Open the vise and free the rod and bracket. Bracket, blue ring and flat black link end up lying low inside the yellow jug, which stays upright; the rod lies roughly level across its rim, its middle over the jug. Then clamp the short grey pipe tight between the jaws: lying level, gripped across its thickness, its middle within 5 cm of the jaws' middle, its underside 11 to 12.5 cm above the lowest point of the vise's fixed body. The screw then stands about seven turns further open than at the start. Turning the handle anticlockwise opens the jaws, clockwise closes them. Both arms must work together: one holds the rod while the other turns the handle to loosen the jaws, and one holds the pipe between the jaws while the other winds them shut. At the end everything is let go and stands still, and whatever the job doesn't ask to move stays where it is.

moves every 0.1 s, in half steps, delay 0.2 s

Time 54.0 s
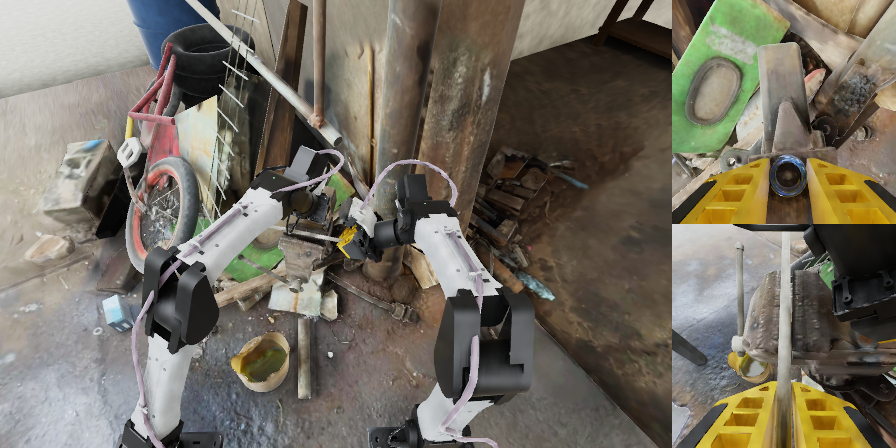C551 R503653357418553518523502597008 L491662392521579557594501465023

L500516493
L500516493
L501516494
L501514494
L500488493
L498464489
L498422479
L502384482508500494490
L499368460515498490490
L494372434518496488490
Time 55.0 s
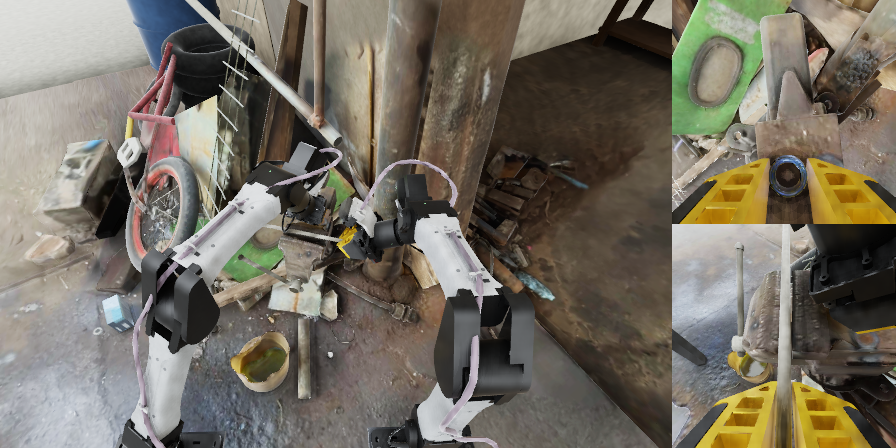C551 R503653357418553518523502597008 L488659386517585550594502465023

L485390416515494490490
L484398412515492490490
L483414417513492491490
L487444444509492496490
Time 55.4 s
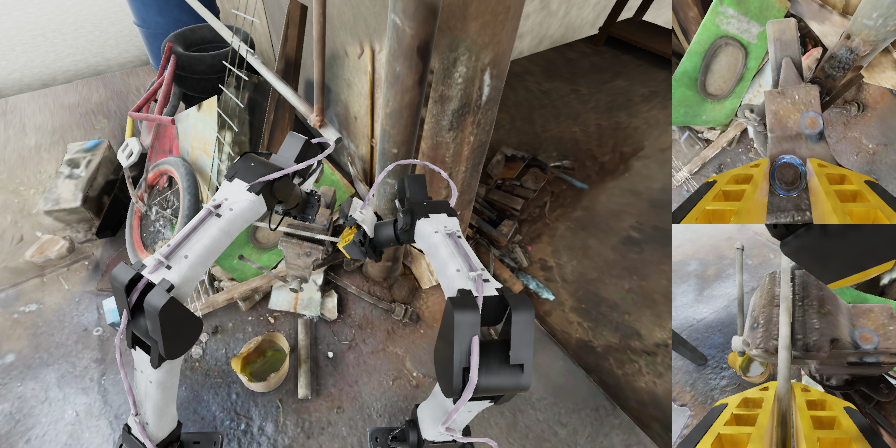C551 R503653357418553518523502597008 L485646376518584551594501465023

L485464445507490496490
L481478436505488497490
L478478424507488496490
L488462446512490492490
